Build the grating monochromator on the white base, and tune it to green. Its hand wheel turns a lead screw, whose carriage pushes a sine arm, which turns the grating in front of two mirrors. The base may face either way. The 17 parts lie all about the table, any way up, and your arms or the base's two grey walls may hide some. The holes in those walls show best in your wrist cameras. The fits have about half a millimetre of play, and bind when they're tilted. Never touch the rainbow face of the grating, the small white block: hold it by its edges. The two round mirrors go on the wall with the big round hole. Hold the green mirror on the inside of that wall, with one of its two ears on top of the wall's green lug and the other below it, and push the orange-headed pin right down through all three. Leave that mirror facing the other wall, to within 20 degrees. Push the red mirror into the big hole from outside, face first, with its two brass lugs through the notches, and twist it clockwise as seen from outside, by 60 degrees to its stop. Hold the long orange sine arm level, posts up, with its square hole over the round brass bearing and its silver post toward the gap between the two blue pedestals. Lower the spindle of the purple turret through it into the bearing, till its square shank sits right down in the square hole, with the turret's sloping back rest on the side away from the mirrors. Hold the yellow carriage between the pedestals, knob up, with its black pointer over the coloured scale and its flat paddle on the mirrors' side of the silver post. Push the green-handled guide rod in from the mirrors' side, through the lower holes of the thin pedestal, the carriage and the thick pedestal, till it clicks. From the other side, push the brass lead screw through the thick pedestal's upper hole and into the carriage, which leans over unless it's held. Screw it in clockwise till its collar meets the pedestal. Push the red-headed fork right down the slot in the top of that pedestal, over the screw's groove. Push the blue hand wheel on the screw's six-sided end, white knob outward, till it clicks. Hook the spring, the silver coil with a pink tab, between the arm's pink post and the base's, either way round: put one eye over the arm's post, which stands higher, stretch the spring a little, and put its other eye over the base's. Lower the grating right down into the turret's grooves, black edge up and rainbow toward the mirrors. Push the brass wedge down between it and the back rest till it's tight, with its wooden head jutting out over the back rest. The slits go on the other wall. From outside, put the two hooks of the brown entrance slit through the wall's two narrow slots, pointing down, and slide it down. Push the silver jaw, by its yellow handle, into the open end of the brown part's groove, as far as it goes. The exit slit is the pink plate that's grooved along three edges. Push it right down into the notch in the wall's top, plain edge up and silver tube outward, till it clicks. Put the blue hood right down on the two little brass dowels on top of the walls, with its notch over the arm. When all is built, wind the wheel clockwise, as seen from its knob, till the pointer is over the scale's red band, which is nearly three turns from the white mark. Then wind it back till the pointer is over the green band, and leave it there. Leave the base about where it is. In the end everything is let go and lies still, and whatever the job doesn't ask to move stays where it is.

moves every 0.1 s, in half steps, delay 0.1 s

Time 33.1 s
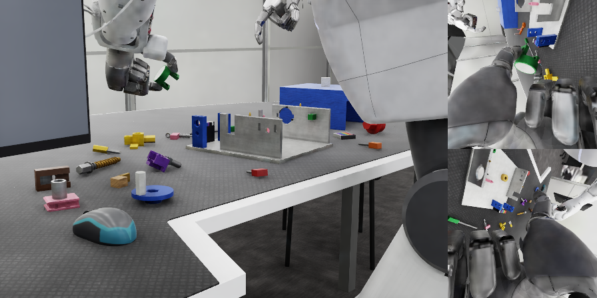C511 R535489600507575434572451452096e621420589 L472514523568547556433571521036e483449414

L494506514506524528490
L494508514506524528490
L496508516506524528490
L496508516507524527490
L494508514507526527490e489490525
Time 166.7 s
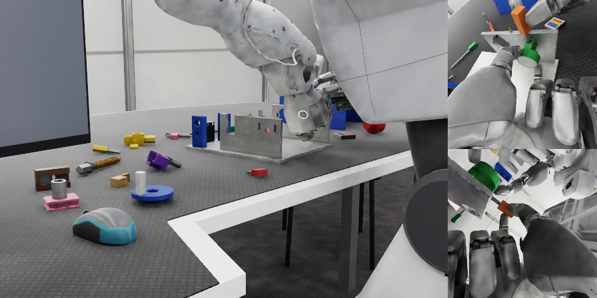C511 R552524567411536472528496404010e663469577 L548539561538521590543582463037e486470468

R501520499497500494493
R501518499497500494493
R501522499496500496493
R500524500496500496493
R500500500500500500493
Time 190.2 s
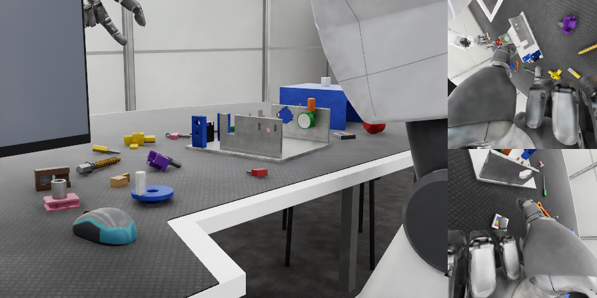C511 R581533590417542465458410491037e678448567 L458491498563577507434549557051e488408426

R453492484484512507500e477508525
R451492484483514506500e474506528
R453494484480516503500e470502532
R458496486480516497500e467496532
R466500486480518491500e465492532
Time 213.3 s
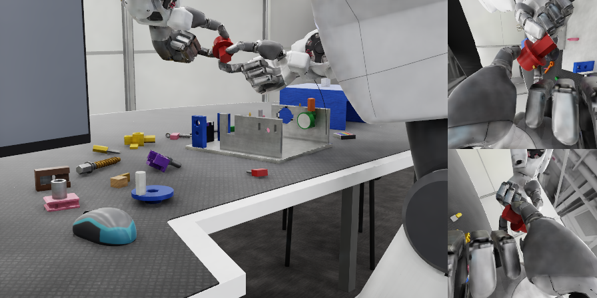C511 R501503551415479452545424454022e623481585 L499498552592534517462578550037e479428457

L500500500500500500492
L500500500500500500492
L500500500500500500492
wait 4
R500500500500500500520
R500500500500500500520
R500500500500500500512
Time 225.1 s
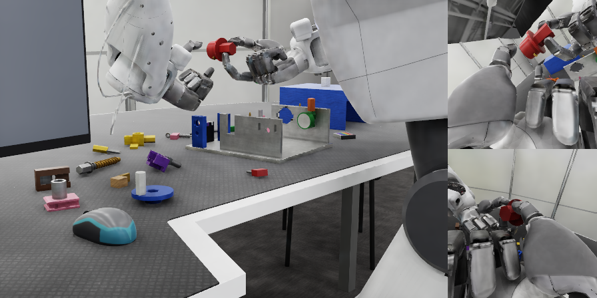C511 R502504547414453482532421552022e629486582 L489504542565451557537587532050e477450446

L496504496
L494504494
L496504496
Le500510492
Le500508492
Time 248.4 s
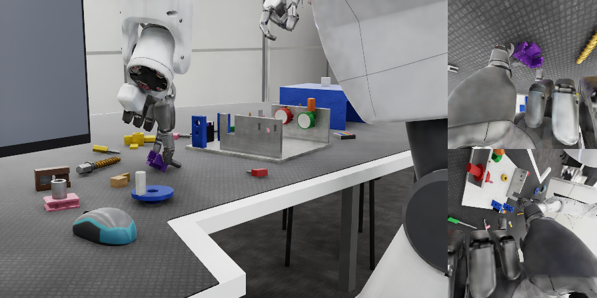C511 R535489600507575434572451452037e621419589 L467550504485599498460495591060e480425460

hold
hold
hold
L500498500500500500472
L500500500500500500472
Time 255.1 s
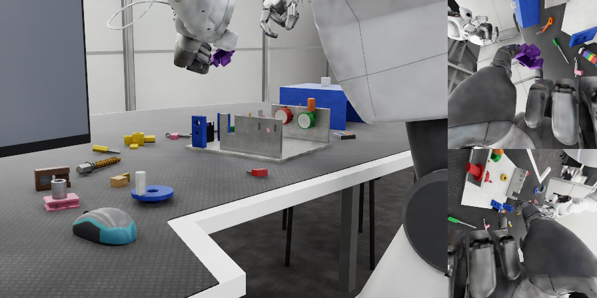C511 R535488600507575434573451452027e622421590 L500503553560542569425559529046e477443436

hold
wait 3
R489502494499500501500e493504501
R460502480494496506500e475518506
R427504460486492511500e450536510
R401508440477490517500e433552510
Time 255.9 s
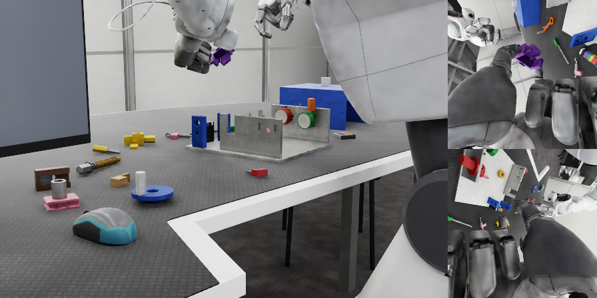C511 R529489597506573432575452455027e618424590 L500503553560542569425560529046e477444436

R387510423470490521500e426570508
R387510415465492524500e428582501
R400510416460496522500e435584494
R417506428463500520500e448580490
R439504445469502514500e463566489
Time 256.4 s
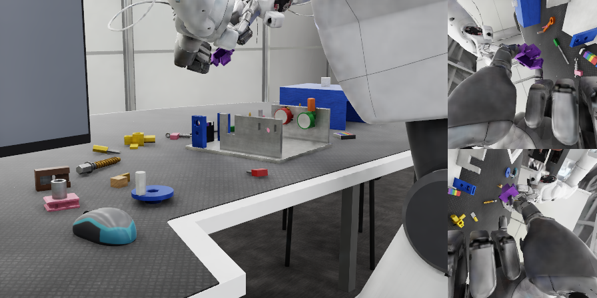C511 R502490579498550413586457473027e602442591 L500503553560542569425560529046e477444436

R465502467480502508500e477542491
R487502487493500504500e492516497
hold
hold
hold
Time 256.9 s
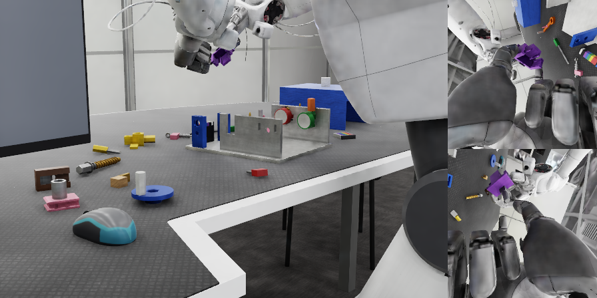C511 R496490573495539408588459477027e597450590 L500503553560542569425560529046e477444436

hold
R499502493
R500506486
R500508486499502499500
R500506489
R500506489
R499506490
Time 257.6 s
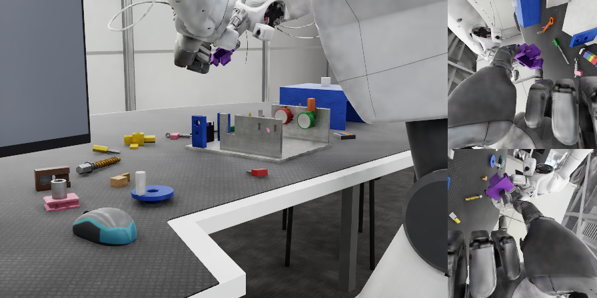C511 R495492570494539408588459477027e598451590 L500503553560542569425560529046e477444436

R500506492e504514501
R500506492e506516500
R501506493
R500504494
R499502496
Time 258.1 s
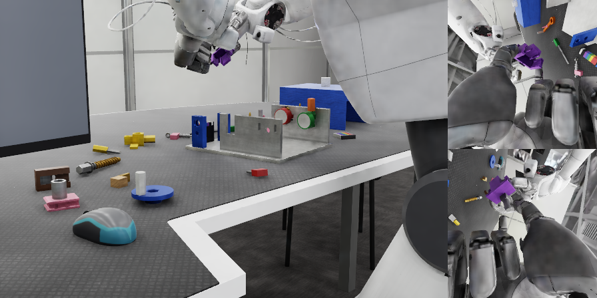C511 R495493568494539408588459477027e599453590 L500503553560542569425560529046e477444436

R500502494
R500502494
R500504494
R500504494
R500502494
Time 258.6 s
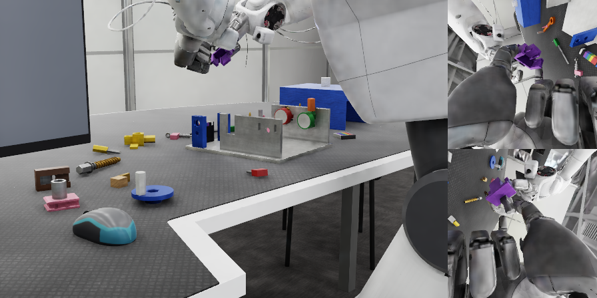C511 R495494566494539408588459477027e599453590 L500503553560542569425560529046e477444436

R500502494
R500504494
R500504494
R500502494
R500502497
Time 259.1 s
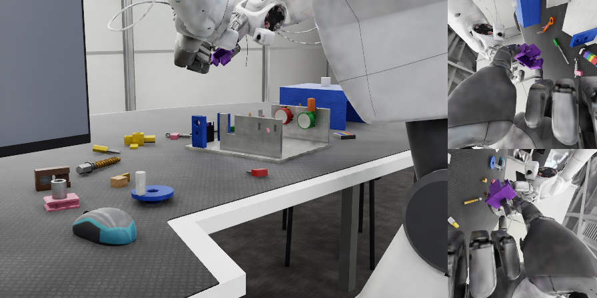C511 R495494564494539408588459477027e599453590 L500503553560542569425560529046e477444436

hold
hold
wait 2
R500500500499500499473
R500500500499500499473
R500502500500500500493
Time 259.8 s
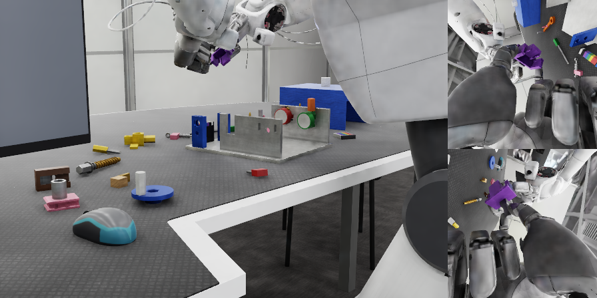C511 R495494564494538408588458477009e599453590 L500503553560542569425560529046e477444436

R500500500500500500493
R500500500500500500493
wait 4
L500500500500500500519
L500500500500500500519
L500500500500500500512
hold
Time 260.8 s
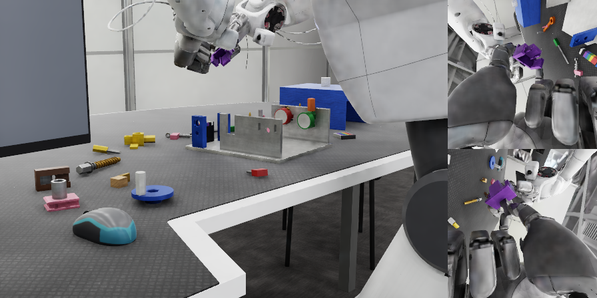C511 R495495564494538408588458477010e599453590 L500503553560542569425560529058e477444436

hold
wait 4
L492496491
L486490483
L483488480
L487492487
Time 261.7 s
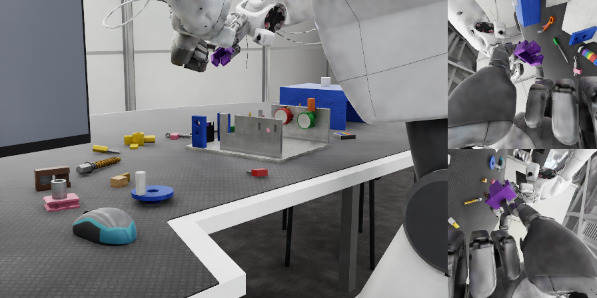C511 R495495564494538408588458477010e599453590 L498502551560542569425560529059e477443433

L487490487501502504500
L484486484501504507500
L482484484501504507500
L484486484501504507500
L489484491501508518500
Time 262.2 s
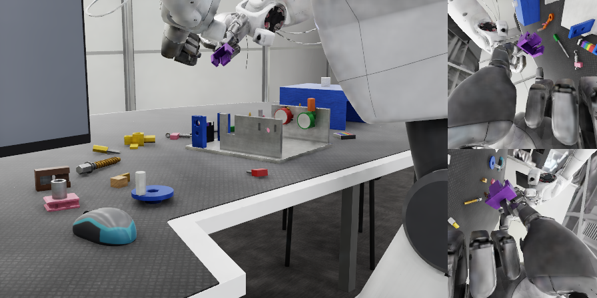C511 R495495564494538408588458477010e599453590 L494499547560544567423556531059e478441428

L492480497504514530500
R499504499489508494493 L493476499504516533500
R499506496476516490493 L494476497503516534500
R500508497473518487493 L490478496503516534500
R499508499472518486493 L489478494501516533500
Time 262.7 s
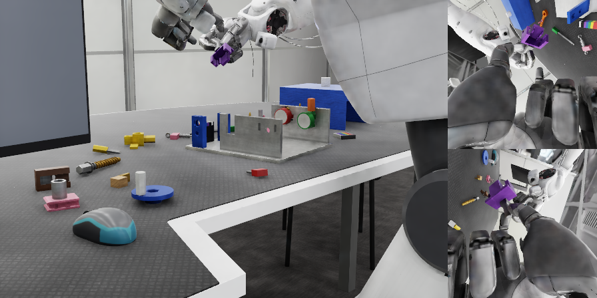C511 R495496564489528405584451476010e601456590 L492494546554558561416532543059e479438426

R497508497473518487493 L487478493501516533500
R499508496475518489493 L486480491501514530500
R500504497484512493493 L492486494501508518500
R500504500484510493493 L492488494501508518500
R499504499480512491493 L490488493500510523500
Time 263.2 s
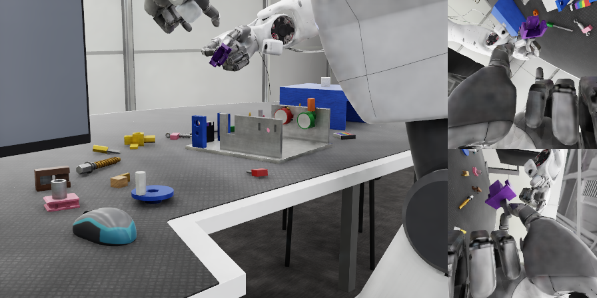C511 R494498564477509403575438476010e604459591 L489489544545570556416511554059e480435423

R500506497483512491493 L490486493499510521500
R499504499484510493493 L496498499500506514500
R500504500486508494493 L503508506501502507500
R499504499489508494493 L506512509500502506500
R499502499490508496493 L504510507
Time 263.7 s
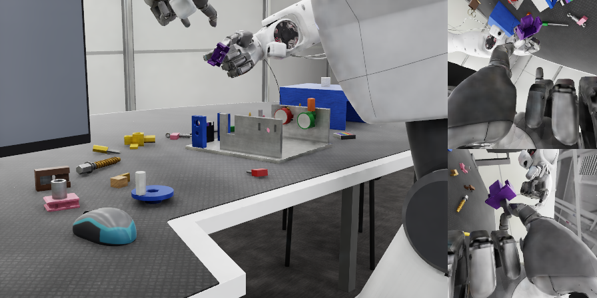C511 R494500565468497405568430480010e607462591 L488489543538575554419499558059e480434423

R500502500490506496493 L503510506499502504500
R500502500494504497493 L500506503
R499504499487510493493
R499506499477516489493
R500506497484510493493
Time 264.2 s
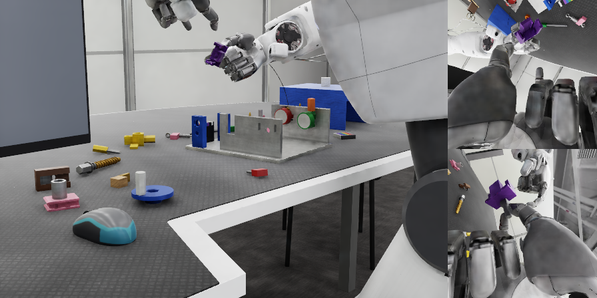C511 R494501565460488409562424482009e609464591 L488490544537577553420498559059e480433425

R500504497484510493493
R499504499479514490493
R499506499483512491493
R499504499482512493493
R500506497479514490493
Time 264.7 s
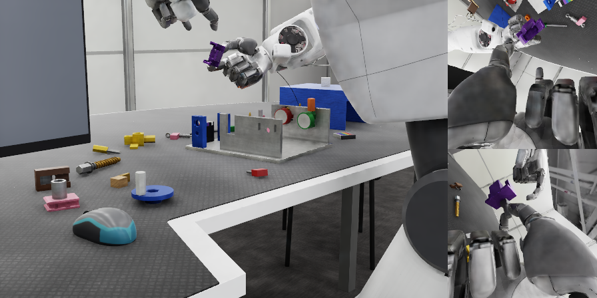C511 R494503565449477417555417489009e611466591 L488490544537577553420498559059e480433425

R500506497483512491493
R499504499483512491493
R499506499479514490493
R500506497482510493493
R500504497482512493493
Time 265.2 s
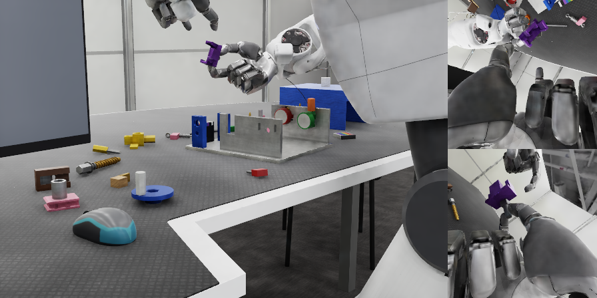C511 R494505565437468429547412499009e614468590 L488490544537577553420498559059e480433425

R499504499479516490493
R499504499483512491493
R500502500493504496493
hold
hold
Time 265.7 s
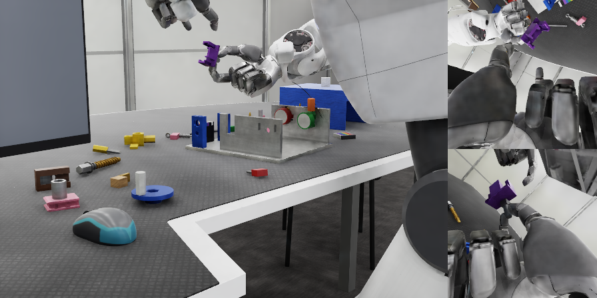C511 R494507565429464439541409506009e616470590 L488490544537577553420498559059e479433425

hold
L504506504500500500471
L508512509501500501471
L508514509501500501488
L506512506
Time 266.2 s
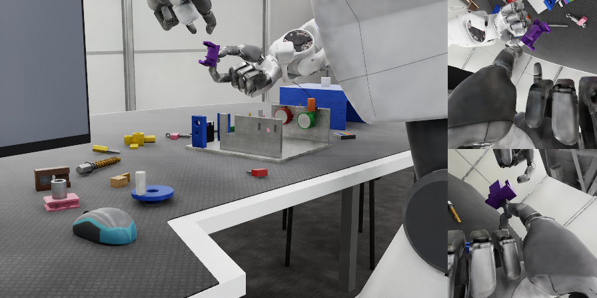C511 R494507565429464439541409507009e616470590 L489492545536577553420497559030e479433426

L504510507
L504508507
L506508506499502501500
L504508504
L504508504
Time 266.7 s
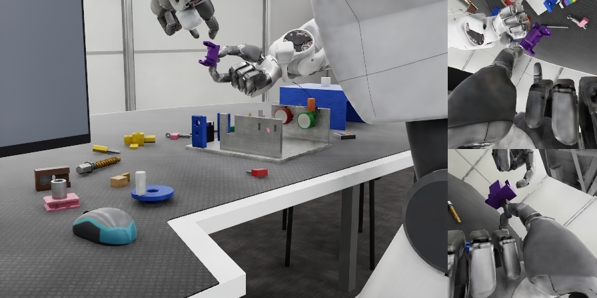C511 R494507565429464439541409507009e616470590 L490494547536577553420496560030e478434429

L503506506
L501504504
L503504503
L503506503
L503506503
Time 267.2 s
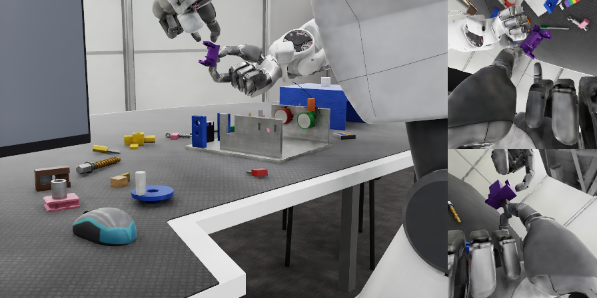C511 R494507565429464439541409507009e616470590 L491496548536577552420496560030e478434431

L503506506
L503506506
L504506504
L504506504
L501506504
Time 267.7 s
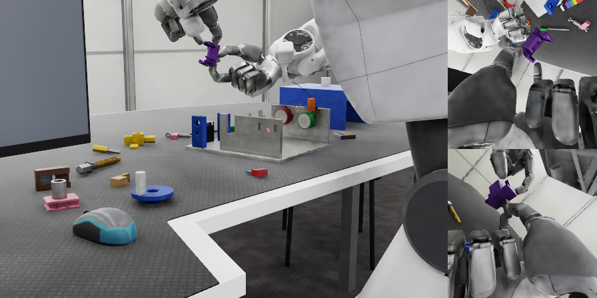C511 R494507565429464439541409507009e616470590 L492497549536577552420497560030e478434433

hold
hold
hold
hold
L501500501500500500475
L501500501500500500475
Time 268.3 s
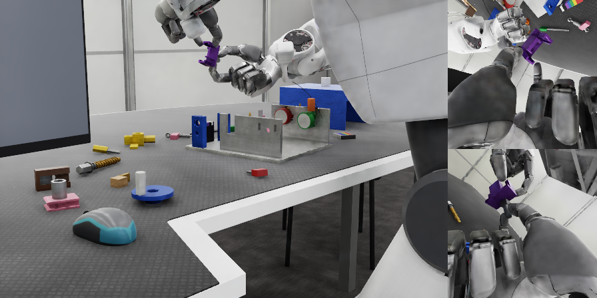C511 R494507565429464439541409507009e616470590 L492498550536577552420496560023e477434434

L500500500500500500493
L501500499500500500495
L501500499500500500495
L500500500500500500495
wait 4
R500500500500500500520
R500500500500500500520
R500500500500500500514
hold
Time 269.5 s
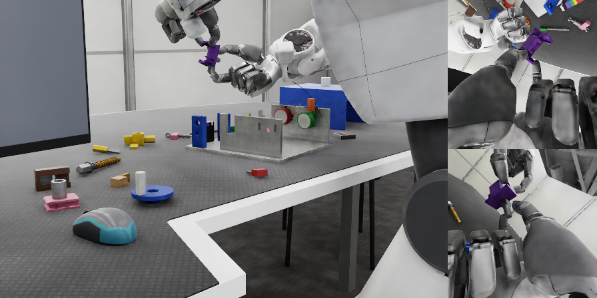C511 R494507565430464439541409507023e616470590 L492498550536577553420496560014e477434434

hold
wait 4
R507504507
R517508514
R520512517
R514508511
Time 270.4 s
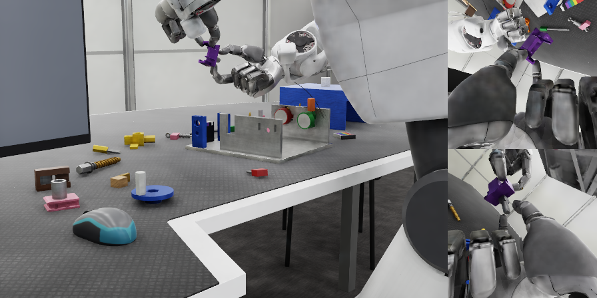C511 R496508567429463439541409506024e618470590 L492498550536577553420496560014e477434434

R516508510504498499500
R518510513508496497500
R520512517510496499500
R516508513507498499500
R510500507518494496500
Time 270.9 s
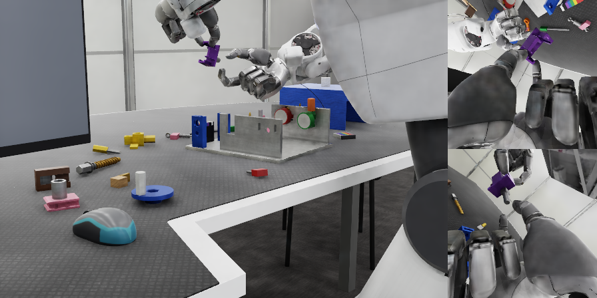C511 R500510570430468436540408502024e621468591 L492498550536577553420496560014e477434434

R507494504531490492500
R506488509534490492500
R508486511534490492500
R510484516534488492500
R510484518534488492500
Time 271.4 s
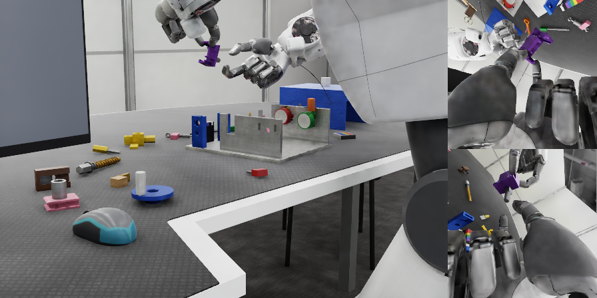C511 R502507572435492424535408480024e622461593 L492498550536577553420496560014e477434434

R510488521533490493500
R511490523531490494500
R508494517521492496500
R508496517518494496500
R511498523524492493500
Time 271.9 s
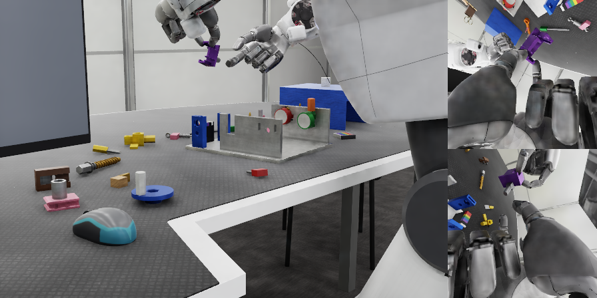C511 R504503577442516420533415459024e624453594 L492498550536577553420496560014e477434434

R510496521523492494500
R510496521520492494500
R510498524520492494500
R510498527521492496500e496470501
R507500516514494497500e494472500
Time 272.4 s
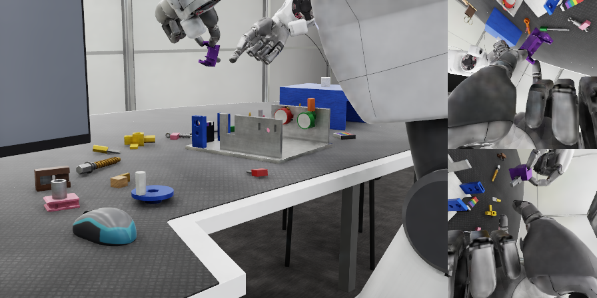C511 R507502583449535421532423445024e624449594 L492498550536577553420496560014e477434434

R504498516514494497500
R508500523517494494500
R508500525518494496500
R508500520514494497500
R508500520514494497500
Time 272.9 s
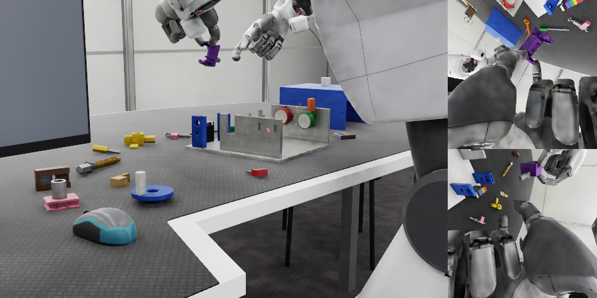C511 R508502588455548425533431436024e624443594 L492498550536577553420496560014e477434434

R508502525517492494500e493474499
R510502527517492494500e490470499
R507498524517494497500
R508500525517494497500
R508502525516494496500
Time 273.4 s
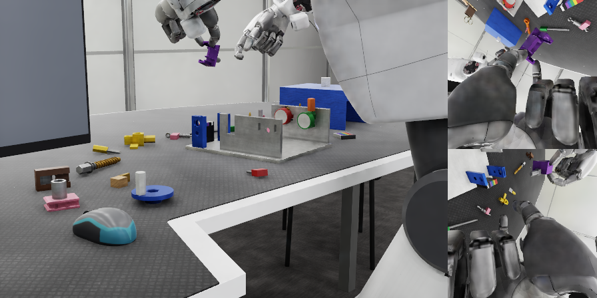C511 R510502594461561431535440428024e622439594 L492498550536577553420496560014e477434434

R508502525516494496500
R508502525516492496500
R504502518511494497500e492480497
R504502518511496497500e489480497
R506502523513494496500
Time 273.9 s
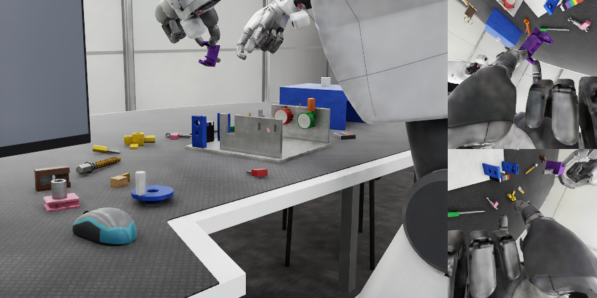C511 R512502600467571438537449422024e621436594 L492498550536577553420496560014e477434434

R508504525513494496500
R508504525514494497500
R507504521514494497500
R507506521513494496500
R507508524513494496500
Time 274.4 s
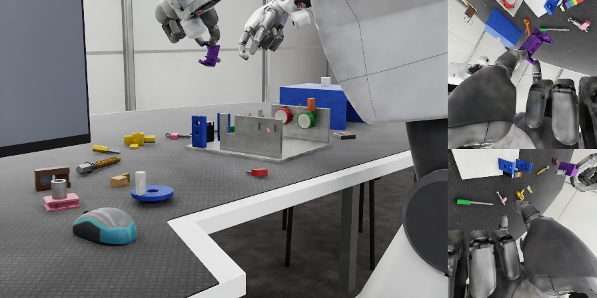C511 R514503606472579445539458418024e620434593 L492498550536577553420496560014e477434434

R506508525511494497500
R506508525511494497500
R507508524513494496500
R504504513508496497500
R504506513508498497500
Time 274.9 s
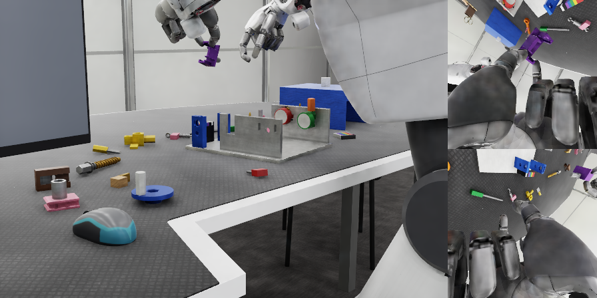C511 R516505612477585453542465416024e619433593 L492498550536577553420496560014e477434434

R506510520511496497500
R506512525511494497500
R506512525511494497500
R507514521513496496500
R504510518510496496500
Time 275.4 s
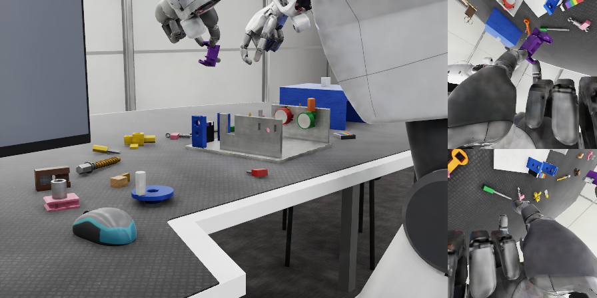C511 R517508617481590461545473415024e617433593 L492498550536577553420496560014e477434434

R506512520508496497500
R506516520510496496500
R507516521510496496500e486496497
R504516521511494497500
R504514521511494497500
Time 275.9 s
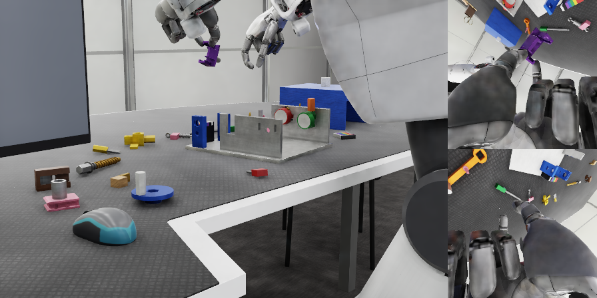C511 R519512623485594469547479414024e615433593 L492498550536577553420496560014e477434434

R506516520510496496500
R504512516506498497500
R503514514507496499500
R504518518508496497500
R504520518510496496500
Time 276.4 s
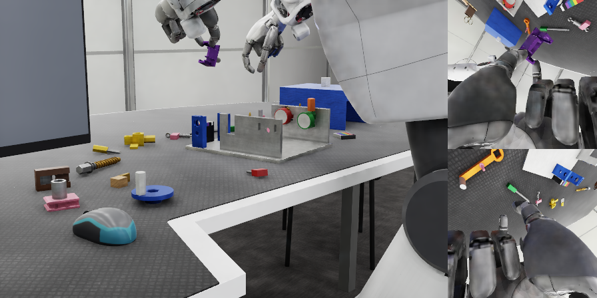C511 R520515628488597477550485414024e613434593 L492498550536577553420496560014e477434434

R504520518510496496500
R504520518508496497500
R504520518508496497500
R506520517508496497500
R503514511506496497500
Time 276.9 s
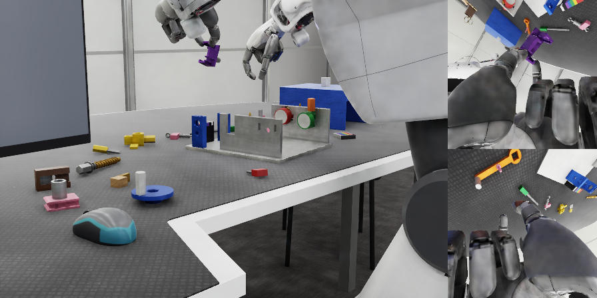C511 R521521633492599485552491415024e610436593 L492498550536577553420496560014e477434434

R503516511506496497500
R503522514507496496500
R504524516507498496500
R504522513507498499500
R503520511507496499500
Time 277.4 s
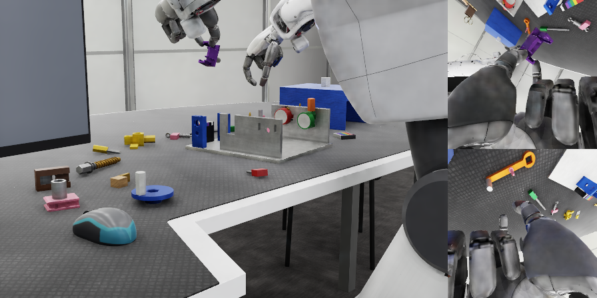C511 R522526636495599491554495416024e607439593 L492498550536577553420496560014e477434434

R503518511506496497500
R501516510506498497500
R503516508
R503514508504498499500
R501512507
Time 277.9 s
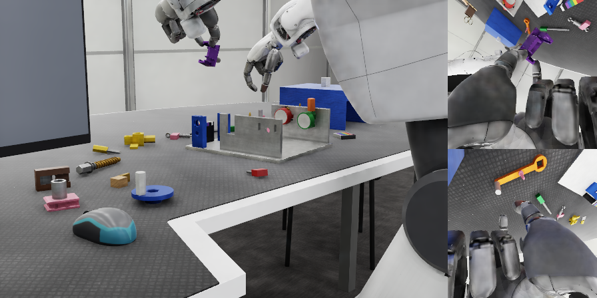C511 R523531640497600496556499417024e605441592 L492498550536577553420496560014e477434434

R500510503501498499500
R500512503
R500512503503498500500
R501510501
R501508501
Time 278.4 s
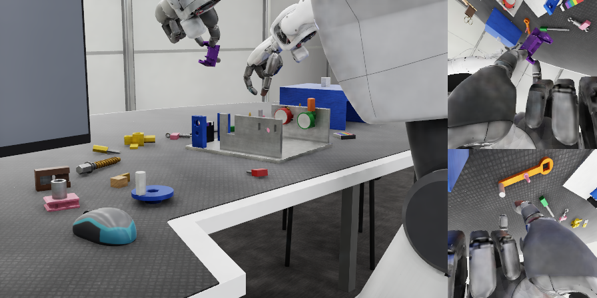C511 R523533640497600497557500418024e604443592 L492498550536577553420496560014e477434434

R500508503
R499508501501500499500
R500508500
R501508501
R501508501
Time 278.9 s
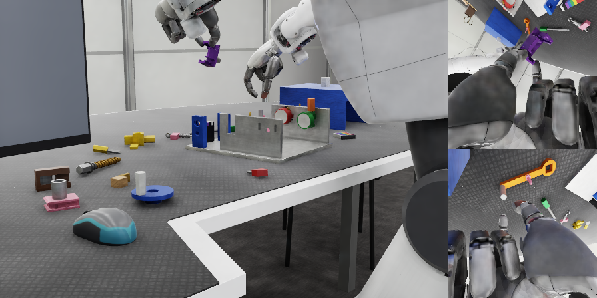C511 R523535641497600498557500418024e603445592 L492498550536577553420496560014e477434434

R500508503501498499500
R500508503
R500508500
R500508500
R500508500
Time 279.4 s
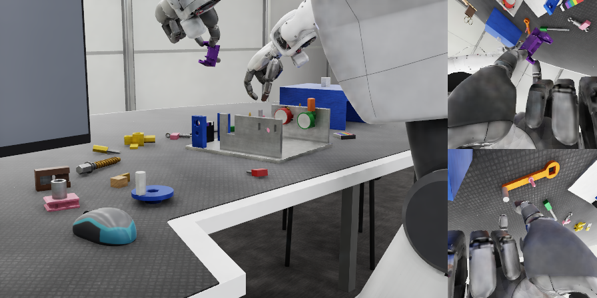C511 R524537642498600499557500418024e602446592 L492498550536577553420496560014e477434434

R500504500
hold
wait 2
R500510500
R500518500501500501500
R501518499
